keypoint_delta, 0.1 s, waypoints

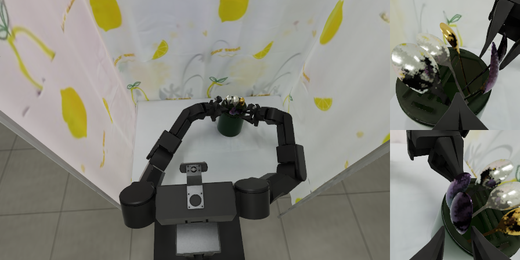R 234 1065 708, -79 48 38, 31 -22 92, 30. L 152 1072 742, 90 36 27, 29 -1 -96, 0. Camera 1287, -1 87 50, 100 2 0

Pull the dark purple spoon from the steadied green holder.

R491503505496499498500497506 L490504503496504506496504506
